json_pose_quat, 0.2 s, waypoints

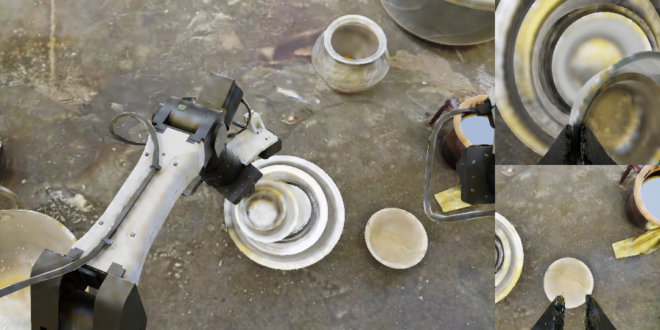R 274 -274 307, 49 0 -87, -1 -100 -1, 17. L 324 20 135, -5 -39 -92, -74 -61 30, 8. Camera 57 34 825, 42 -2 -91, -5 -100 0
{"right": {"position": [0.274, -0.274, 0.307], "rotation": [0.002, -0.968, 0.004, -0.252], "gripper": 0.017}, "left": {"position": [0.324, 0.020, 0.135], "rotation": [0.193, 0.894, -0.399, 0.060], "gripper": 0.008}}

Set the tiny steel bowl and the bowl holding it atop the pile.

{"right": {"rotation": [0.002, -0.968, 0.005, -0.252], "gripper": 0.016}, "left": {"position": [0.347, 0.000, 0.132], "rotation": [0.183, 0.897, -0.390, 0.101], "gripper": 0.000}}
